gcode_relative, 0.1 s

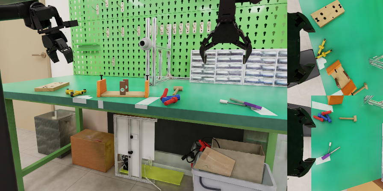R 409 -404 142, 35 0 -94, 2 -100 0, 108. L 383 263 140, 33 -8 -94, -24 -97 0, 108. Camera -280 -426 172, 90 40 -19, 41 -91 0

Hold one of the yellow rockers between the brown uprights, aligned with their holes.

T1 G91 G1 X2.2 Y-7.2 Z-5.2 A1.3 B-0.4 C2.0 S68.2
T2 G91 G1 X1.9 Y1.1 Z-1.7 A0.9 B-0.7 C-2.8 S68.1
